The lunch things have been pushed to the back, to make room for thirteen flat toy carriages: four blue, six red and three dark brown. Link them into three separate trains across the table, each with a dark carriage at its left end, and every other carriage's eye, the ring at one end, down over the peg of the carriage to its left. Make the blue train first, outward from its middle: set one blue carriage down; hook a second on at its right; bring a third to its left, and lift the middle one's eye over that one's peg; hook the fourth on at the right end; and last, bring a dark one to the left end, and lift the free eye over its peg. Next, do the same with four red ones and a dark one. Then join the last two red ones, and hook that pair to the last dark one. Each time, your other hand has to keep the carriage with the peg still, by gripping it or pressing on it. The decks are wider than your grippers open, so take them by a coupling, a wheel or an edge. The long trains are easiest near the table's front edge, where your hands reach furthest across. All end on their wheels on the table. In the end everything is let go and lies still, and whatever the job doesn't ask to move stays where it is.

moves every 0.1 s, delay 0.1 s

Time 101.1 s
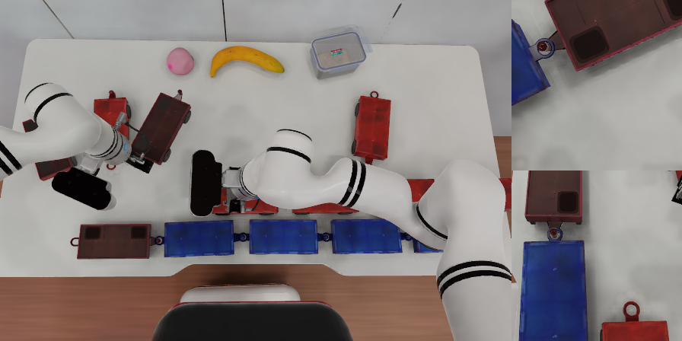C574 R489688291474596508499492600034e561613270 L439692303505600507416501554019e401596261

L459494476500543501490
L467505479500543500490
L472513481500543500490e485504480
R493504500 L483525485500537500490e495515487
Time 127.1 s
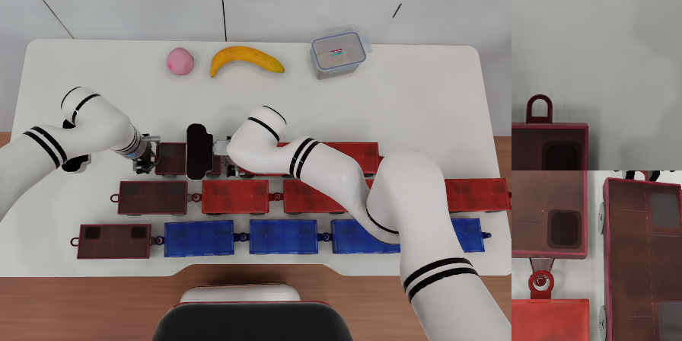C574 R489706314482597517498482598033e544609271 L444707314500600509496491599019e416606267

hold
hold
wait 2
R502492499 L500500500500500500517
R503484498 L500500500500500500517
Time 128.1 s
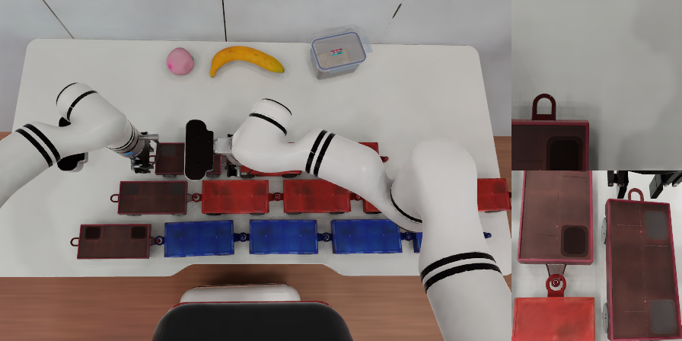C574 R492693311482597516497483598035e555604274 L445700313501600509496491599035e411602266

R557485488496501495500 L483461483498501501500
R566486485495501495500 L471468472496500501500
R573486485495501494500 L458472460494499501500
R573486485496501494500 L454470456495499501500
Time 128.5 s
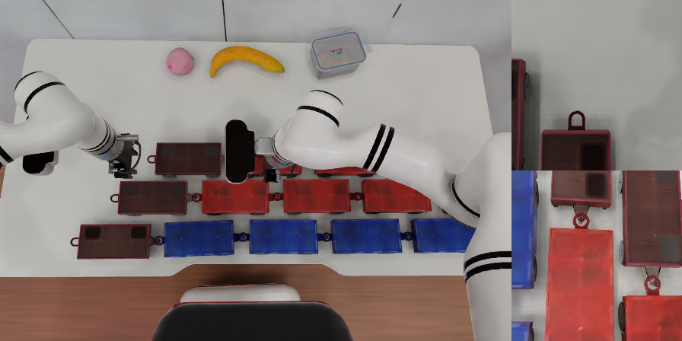C574 R516687304488599510496490599035e572600273 L436686303501600505497495600035e400593262

R571486484496501494500 L461477464496499501500
R571486483495501494500e545491478 L472484475497499501500
R570487484495501495500e542492476 L488492488
R569489482495502495500 L495498495e497502496
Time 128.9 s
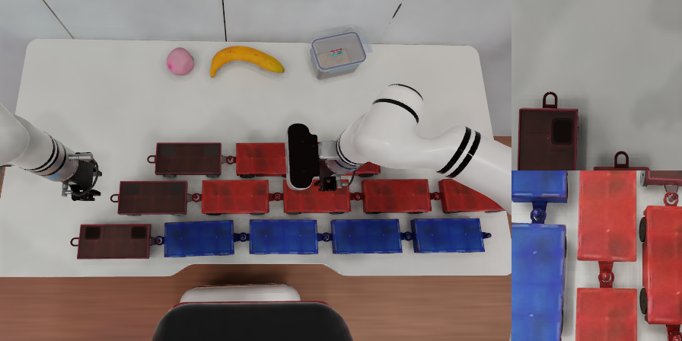C574 R543682298495600504494496600035e589595267 L425679292500600501496499600035e390587254

R552491486497502495500 Le500505499
R536493491498501496500 L501502498
R516496496 L502501498
R507499498 L501501499
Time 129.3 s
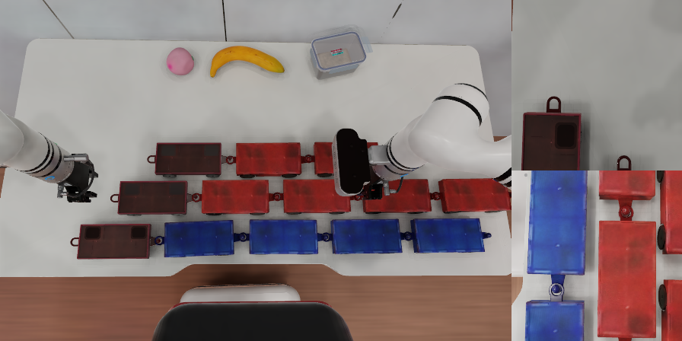C574 R558679294500600500496500600035e598591262 L424679292500600501496499600035e390587253

hold
hold
hold
hold
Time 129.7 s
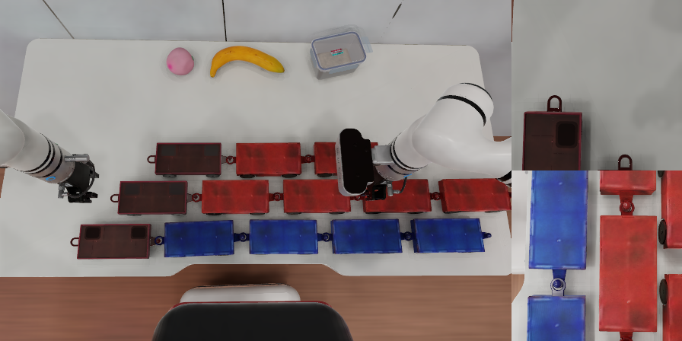C574 R558679294500600500496500600035e598591261 L425679292500600501496499600035e390587253

hold
hold
hold
hold
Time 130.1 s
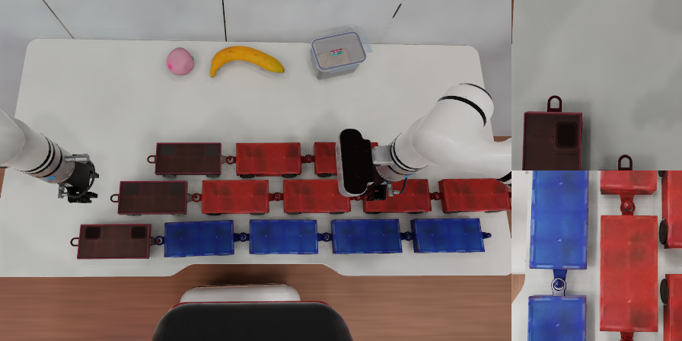C574 R558679294500600500496500600035e599591261 L425679292500600501496499600035e390587253

hold
hold
hold
hold
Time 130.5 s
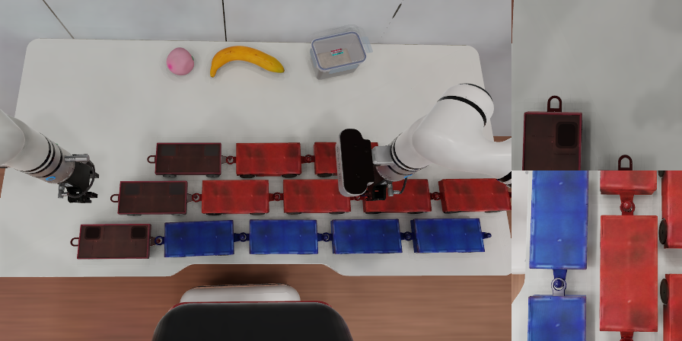C574 R558679294500600500496500600035e599591261 L425679292500600501496499600035e390587253

done
